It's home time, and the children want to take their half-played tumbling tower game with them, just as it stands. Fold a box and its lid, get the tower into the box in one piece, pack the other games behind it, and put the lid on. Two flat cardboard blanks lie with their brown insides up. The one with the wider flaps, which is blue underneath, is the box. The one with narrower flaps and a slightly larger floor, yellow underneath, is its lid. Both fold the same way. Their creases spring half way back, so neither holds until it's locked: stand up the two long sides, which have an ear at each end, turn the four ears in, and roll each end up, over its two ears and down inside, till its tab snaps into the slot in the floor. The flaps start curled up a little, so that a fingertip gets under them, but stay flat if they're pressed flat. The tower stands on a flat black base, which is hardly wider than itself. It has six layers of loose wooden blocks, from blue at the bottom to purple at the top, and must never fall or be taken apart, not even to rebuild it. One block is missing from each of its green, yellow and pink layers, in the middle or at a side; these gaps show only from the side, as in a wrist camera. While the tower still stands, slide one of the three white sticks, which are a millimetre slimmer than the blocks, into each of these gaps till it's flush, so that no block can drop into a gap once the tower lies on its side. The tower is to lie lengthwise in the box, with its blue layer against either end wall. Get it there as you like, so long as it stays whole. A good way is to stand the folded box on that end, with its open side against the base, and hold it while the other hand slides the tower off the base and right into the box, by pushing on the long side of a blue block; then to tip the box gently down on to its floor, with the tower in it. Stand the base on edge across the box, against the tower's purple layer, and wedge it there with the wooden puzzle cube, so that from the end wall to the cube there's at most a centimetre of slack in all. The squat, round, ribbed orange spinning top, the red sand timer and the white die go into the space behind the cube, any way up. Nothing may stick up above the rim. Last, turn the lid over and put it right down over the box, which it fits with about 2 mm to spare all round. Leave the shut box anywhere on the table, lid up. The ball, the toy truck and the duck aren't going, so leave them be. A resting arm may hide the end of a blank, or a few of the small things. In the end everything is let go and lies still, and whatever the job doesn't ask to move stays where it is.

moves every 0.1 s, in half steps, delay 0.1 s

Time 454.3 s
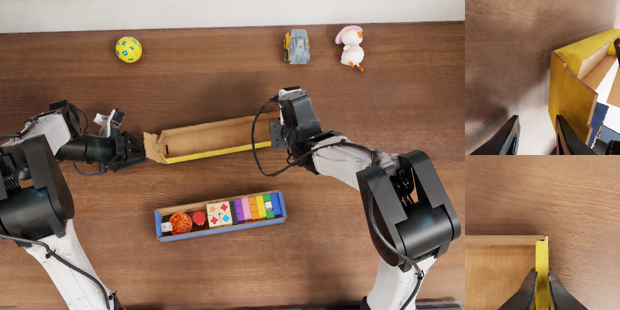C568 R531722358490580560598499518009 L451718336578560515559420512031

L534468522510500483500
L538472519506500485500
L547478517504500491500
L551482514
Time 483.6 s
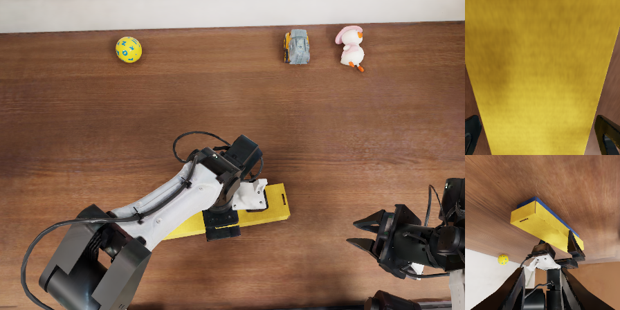C568 R551680282441576529456500410030 L492714299499600501517501401096

L473412516
L464380541510500493500
L454376554514500489500
L450390554516504489500
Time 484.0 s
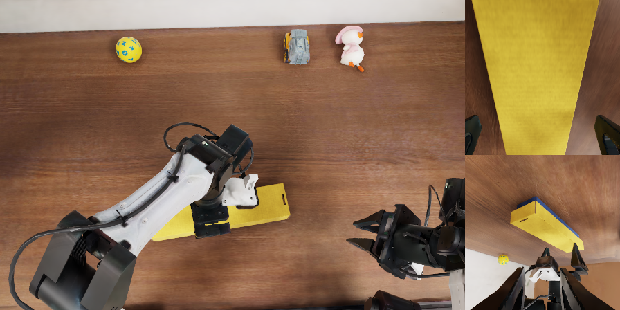C568 R551680282441576529456500410030 L486704299495600496518497402096

L455418541512506492500
L463434534511506494500
L481450524511506494500
L492460518511506494500
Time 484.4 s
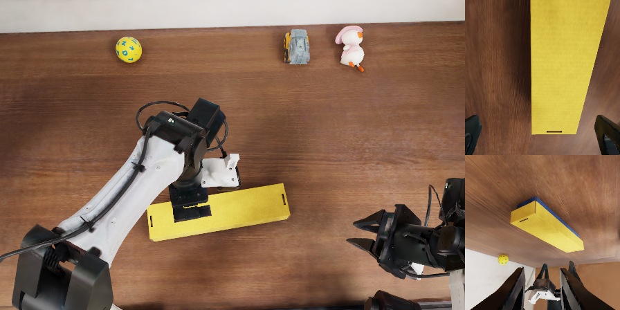C568 R551680282441576529456500410030 L478695304497600497519498402096

L499464513509504495500
L501466512509502495500
L501468512511500496500
L501470512511500496500
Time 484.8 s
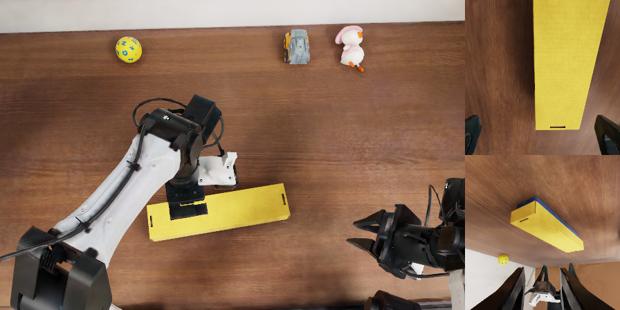C568 R551680282441576529456500410030 L477693305497600498517499401096

L500474509509500495500
L499482506
L499492502
hold
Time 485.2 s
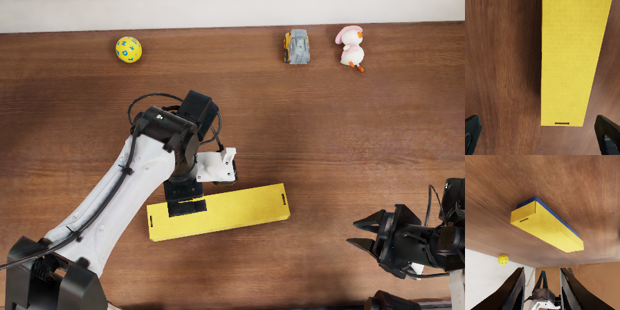C568 R551680282441576529456500410030 L477690306499600502517502401096

hold
hold
hold
hold
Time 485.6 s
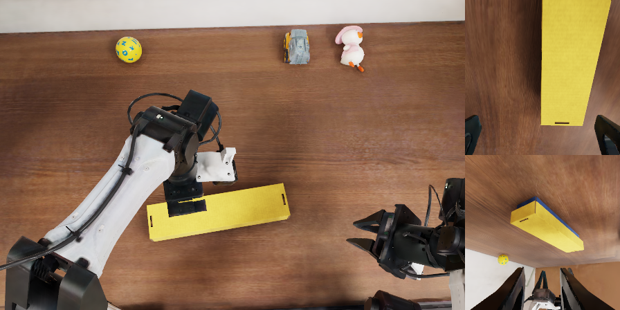C568 R551680282441576529456500410030 L477690306499600502517502401096

hold
hold
hold
hold
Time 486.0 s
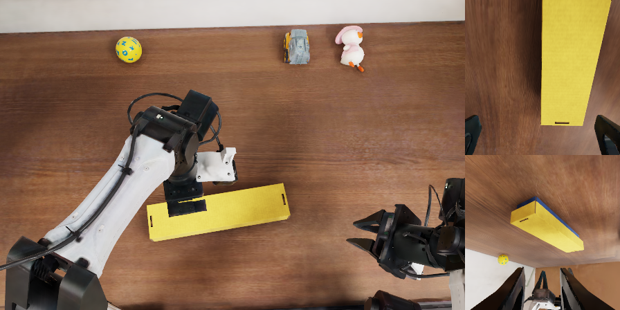C568 R551680282441576529456500410030 L477690306499600502517502401096

hold
hold
hold
hold
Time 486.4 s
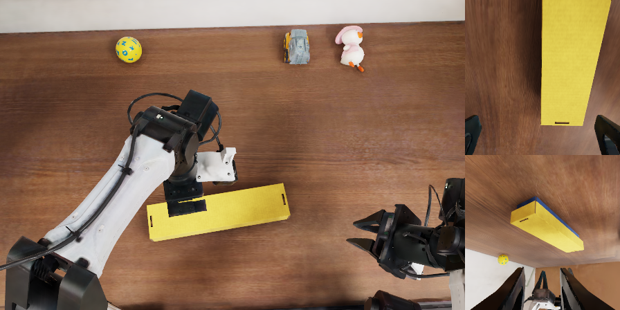C568 R551680282441576529456500410030 L477690306499600502517502401096

done
